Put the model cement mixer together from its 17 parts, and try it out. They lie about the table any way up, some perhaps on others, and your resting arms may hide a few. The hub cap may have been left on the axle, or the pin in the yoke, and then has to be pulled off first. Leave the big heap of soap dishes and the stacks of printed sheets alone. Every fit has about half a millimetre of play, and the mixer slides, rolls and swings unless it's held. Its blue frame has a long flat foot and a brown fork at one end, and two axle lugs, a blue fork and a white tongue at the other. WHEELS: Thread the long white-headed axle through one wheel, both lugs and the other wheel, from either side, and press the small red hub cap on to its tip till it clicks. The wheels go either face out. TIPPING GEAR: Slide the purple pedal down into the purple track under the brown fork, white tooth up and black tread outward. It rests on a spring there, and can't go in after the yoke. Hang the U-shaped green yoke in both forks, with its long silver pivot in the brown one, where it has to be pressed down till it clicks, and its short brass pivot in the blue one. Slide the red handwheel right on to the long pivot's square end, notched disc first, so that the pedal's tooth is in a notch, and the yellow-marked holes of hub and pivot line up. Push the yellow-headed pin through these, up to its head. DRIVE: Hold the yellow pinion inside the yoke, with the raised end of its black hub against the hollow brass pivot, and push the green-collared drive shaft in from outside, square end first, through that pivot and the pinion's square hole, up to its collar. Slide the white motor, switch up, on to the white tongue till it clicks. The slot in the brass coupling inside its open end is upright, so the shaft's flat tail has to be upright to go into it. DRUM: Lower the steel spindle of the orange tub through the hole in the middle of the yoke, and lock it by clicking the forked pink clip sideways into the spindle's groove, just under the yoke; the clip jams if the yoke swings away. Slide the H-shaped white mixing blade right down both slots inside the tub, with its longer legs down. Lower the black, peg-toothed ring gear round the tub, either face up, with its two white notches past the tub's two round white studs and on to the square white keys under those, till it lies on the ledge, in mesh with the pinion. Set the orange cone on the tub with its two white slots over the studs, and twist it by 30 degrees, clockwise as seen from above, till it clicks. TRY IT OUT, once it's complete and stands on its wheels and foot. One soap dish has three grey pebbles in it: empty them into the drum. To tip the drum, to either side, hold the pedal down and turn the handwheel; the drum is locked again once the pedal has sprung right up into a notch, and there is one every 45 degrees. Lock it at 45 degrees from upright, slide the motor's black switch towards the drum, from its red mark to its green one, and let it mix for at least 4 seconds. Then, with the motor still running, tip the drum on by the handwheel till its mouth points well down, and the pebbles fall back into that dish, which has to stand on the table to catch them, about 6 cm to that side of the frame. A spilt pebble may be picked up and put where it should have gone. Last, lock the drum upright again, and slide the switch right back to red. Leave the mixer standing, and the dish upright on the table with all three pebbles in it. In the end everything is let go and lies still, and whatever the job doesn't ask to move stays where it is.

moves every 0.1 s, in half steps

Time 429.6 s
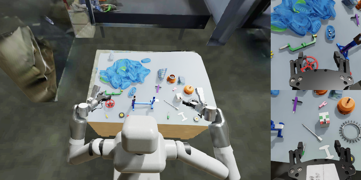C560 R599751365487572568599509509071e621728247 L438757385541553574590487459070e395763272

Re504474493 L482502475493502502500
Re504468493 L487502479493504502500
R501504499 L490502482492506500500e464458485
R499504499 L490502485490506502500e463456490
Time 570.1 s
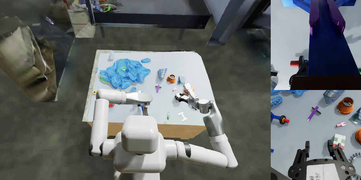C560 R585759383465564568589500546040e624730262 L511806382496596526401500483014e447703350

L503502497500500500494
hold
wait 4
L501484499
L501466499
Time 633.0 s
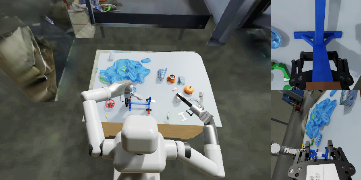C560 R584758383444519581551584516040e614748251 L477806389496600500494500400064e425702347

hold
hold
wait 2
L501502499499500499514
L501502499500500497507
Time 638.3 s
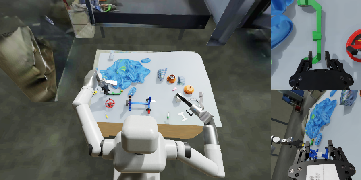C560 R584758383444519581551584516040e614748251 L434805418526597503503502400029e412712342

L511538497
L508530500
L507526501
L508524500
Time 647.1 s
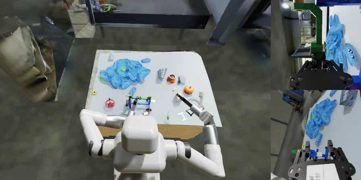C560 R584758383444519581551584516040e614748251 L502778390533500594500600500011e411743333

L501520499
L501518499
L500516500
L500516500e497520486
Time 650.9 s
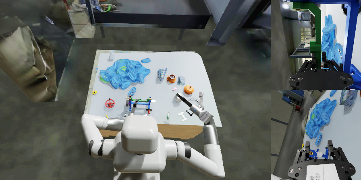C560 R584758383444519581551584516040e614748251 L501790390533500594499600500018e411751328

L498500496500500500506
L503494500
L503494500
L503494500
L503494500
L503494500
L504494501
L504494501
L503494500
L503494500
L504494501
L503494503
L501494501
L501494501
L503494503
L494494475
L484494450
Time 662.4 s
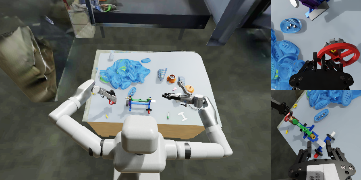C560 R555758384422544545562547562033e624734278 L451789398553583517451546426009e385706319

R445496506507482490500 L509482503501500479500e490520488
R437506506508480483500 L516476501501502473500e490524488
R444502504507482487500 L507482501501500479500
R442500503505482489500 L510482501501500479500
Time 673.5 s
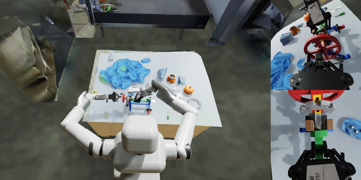C560 R496790388450586504507499600016e589732333 L467780392599515507499546411000e389735318

L504516498493502499500
L503514497
L501510499
L500504497
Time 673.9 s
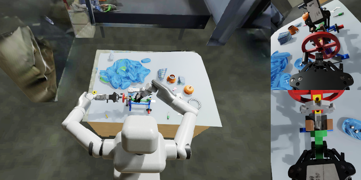C560 R496790388450586504507499600016e589732333 L468782392599515506499543410000e391736319

hold
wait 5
L507502501
L514502500
L521500498
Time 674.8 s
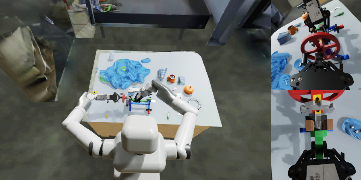C560 R496790388450586504507499600016e589732333 L469782392599515506499544410000e391737319

L524500498
L514500500
L513500501
L514500500
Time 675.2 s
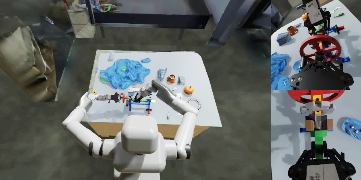C560 R496790388450586504507499600016e589732333 L472783392599515506499543410000e391737319

L516500498
L518500498
L520500497
L518500498
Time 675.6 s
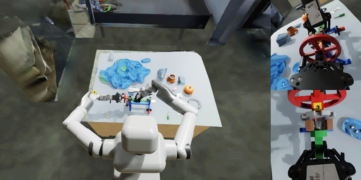C560 R496790388450586504507499600016e589732333 L474783391599515506499543410000e391737319

L511498500
L506498500
hold
hold
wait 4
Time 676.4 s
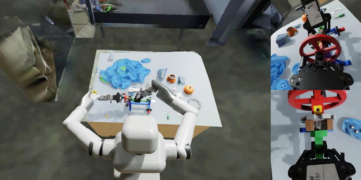C560 R496790388450586504507499600016e589732333 L475782391599515506499543410000e392737320

R501500499500500500514
R501500499500500500510
R501500499500500500507
R503496503
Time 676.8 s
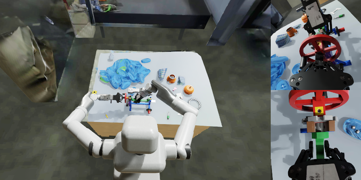C560 R496791388450586504507499600025e589732333 L475782391599515505498543410000e392737320

R503496503
R503496503
R503496503
R503496503
R501496501
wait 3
R516474501 L473502502
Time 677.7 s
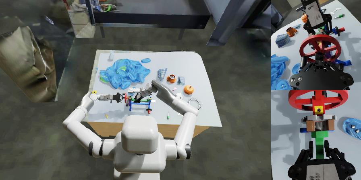C560 R497790388450586504507500600025e590732333 L475782391599515505498543410000e391737320

R528450499 L448502503500500503500
R541436503503510503500 L443504502505504518500
R542438502504518507500 L455502498508510529500
R555452500506524508515 L466498495509512531520
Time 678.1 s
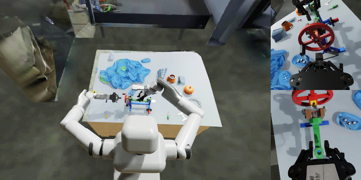C560 R505778388448585510516498599027e598729329 L465784391596528502488545412002e389733319

R565466495506526508515 L469500492509510528520
R559478493504522507511 L474500489506510522516
R559482493503520506500 L474502487505508521500
R563482494503520506500 L474506487505508521500
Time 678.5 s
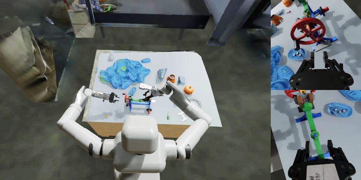C560 R517773387446582521531496595040e608731319 L460785389590544497475546415020e387728318

R573482495503522506500 L471504487505508521500
R548488496502514504500 L481502491503506514500
R549490497502512504500 L480502489506506514500
R561488494503514506500e538482448 L473508482506508520500e490472493
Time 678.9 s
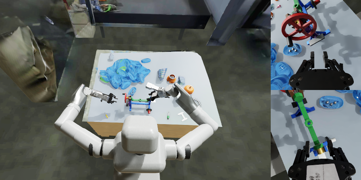C560 R528770386446579528541496591040e615731309 L455786386583555495465545418020e385725316

R578486496503520506500e542478435 L468506481505510521500e488466492
R552492497503512503500 L478504488503506514500
R549492497503512503500 L480506486505506515500
R561490494502514504500 L474510481505508521500
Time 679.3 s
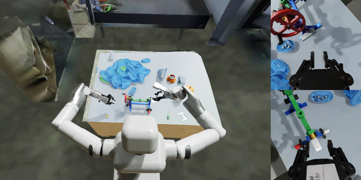C560 R540767385447577535550496586040e621727299 L450788383575566493455543421020e383721315

R576486495504518504500 L473506480505508521500
R552492497503512503500 L481504485503506514500
R551494496501512501500 L481506485503506514500
R559492495502516504500 L474510481503508520500
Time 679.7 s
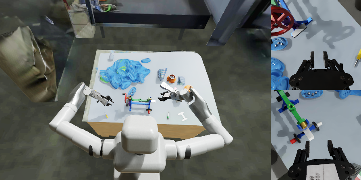C560 R551765385448575542559496581040e625723289 L446789380566575491446539425020e382718313

R578488496503520506500 L471510478506510522500e491474489
R554494496503512503500 L481506485505506515500e493476493
R554496496503514503500 L481506485503506514500
R561492494503518506500 L475512482505508518500
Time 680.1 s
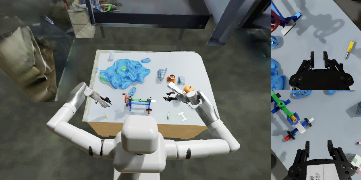C560 R563763384450572549567496574040e627718280 L441791377555583491438534429020e380715311

R579492495502522504500 L474514478506508522500
R554496496501514501500 L484508485503506514500
R554496496503518503500 L483508484502508516500
R561492497504524507500 L475514479505510524500
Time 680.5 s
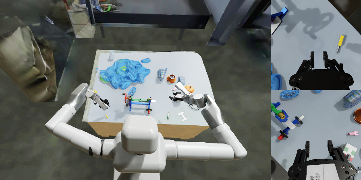C560 R574760384455569557577497564040e628710271 L436794374543590491430527434020e379713309

R566496494503524506500 L478514479506508522500
R552498494504528507500 L480518478506510525500e497482494
R541500495503530508500 L475520477506512528500e499482499
R524504492502520504500 L485512483503510520500
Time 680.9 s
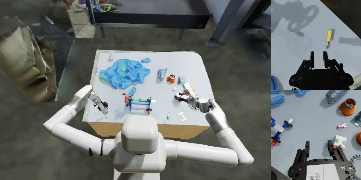C560 R584759383463565567588500548040e627704263 L432798370526596493422517440020e379711308

R510504495501508501500 L490512488505508518500
R500504497 L487516490505508521500
L493514487503508520500
L495510490503506514500
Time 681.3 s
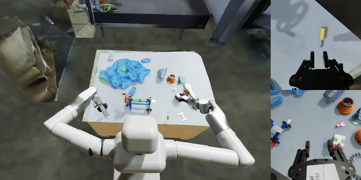C560 R585759383465564568589500546040e627702262 L429800368512599496418508444020e379710308

L498510493502506513500
L497512494503508514500e509482517
L498514496502508516500e511480521
L496512496503508517500
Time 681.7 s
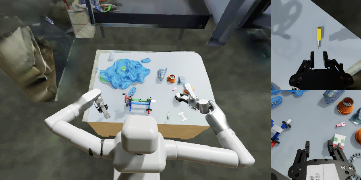C560 R585760383465564568589500546040e627702262 L428803368502600498415501448020e380709311

L497510497503506514500
L501506496500504506500
L501502496
hold
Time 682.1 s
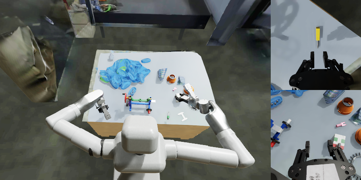C560 R585760383465564568589500546040e627702262 L428803368498600499414498449020e381709313

hold
L500524497
L498542496
L500538494
L498530496
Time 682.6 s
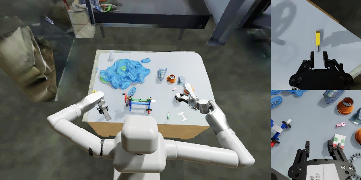C560 R585760383465564568589500546040e627702262 L428809367498600499414498450020e382710314

L500528500
L500528497
L500522497e507494513
L499518499e506490511
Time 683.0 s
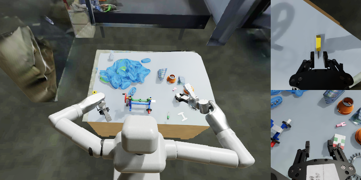C560 R585760383465564568589500546040e627702262 L428814367498600498414498450020e383710316

L499512501
L499512501
L500512500
L499512499500500500495
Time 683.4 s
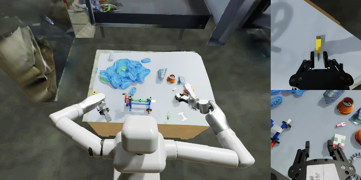C560 R585760383465564568589500546040e627702262 L428816367498600499414498449020e383710317

L500508500500500500495
L500506500500500500495
L501506499500500500495
L500504500500500500495
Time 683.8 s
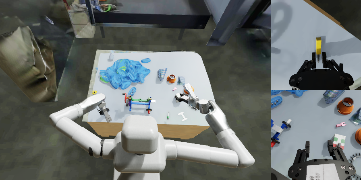C560 R585760383465564568589500546040e627702262 L428817367498600499414498449013e384710317

L500502500500500500495e503492506
L500502500500500500495
L500500500501500501495
L501500501500500500495
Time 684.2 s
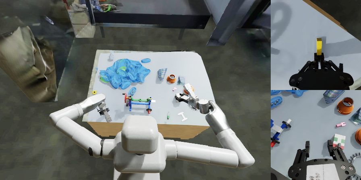C560 R585760383465564568589500546040e627702262 L428818367498600499414498449004e384710317

hold
hold
hold
L501498501500500500508
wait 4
L500482500
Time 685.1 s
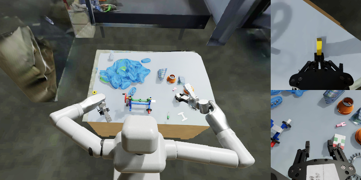C560 R585760383465564568589500546040e627702262 L428817367498600498414497449004e384709317

L500466500
L500456503
L499454501
L499472501
